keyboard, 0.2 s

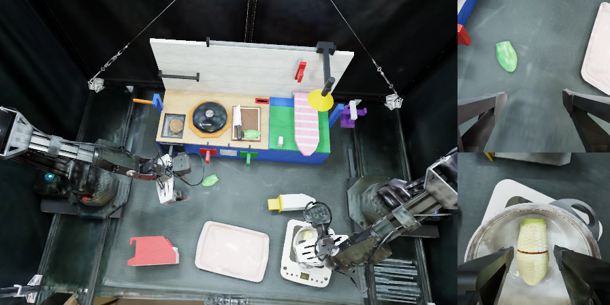R 264 927 74, -4 97 25, 98 -1 18, 45. L -129 909 245, 58 81 -5, 17 -19 -97, 61. Camera 990, 1 93 38, 100 -1 0

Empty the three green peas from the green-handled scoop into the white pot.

R> r19 w1
